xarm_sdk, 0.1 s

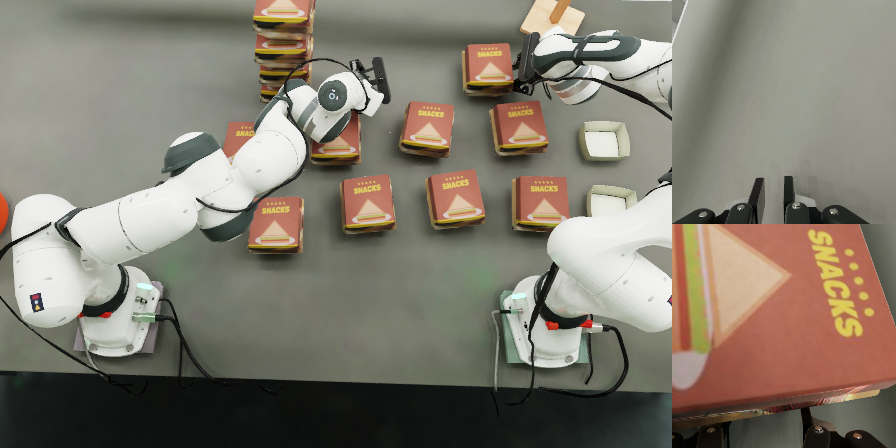R 674 -508 31, 36 42 -83, 93 -13 34, 44. L 644 -85 33, 63 -27 -73, -77 -28 -57, 18. Camera -222 -20 1242, 33 1 -94, 3 -100 0
right.set_servo_cartesian([674.1, -507.8, 30.8, 158.0, -25.8, 92.0])
right.set_gripper_position(414)
left.set_servo_cartesian([643.8, -84.8, 32.8, -142.1, -22.5, -86.7])
left.set_gripper_position(168)

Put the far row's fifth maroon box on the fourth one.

right.set_servo_cartesian([680.9, -511.3, 30.4, 157.5, -23.1, 90.3])
right.set_gripper_position(413)
left.set_servo_cartesian([642.9, -83.9, 32.7, -142.1, -22.5, -84.8])
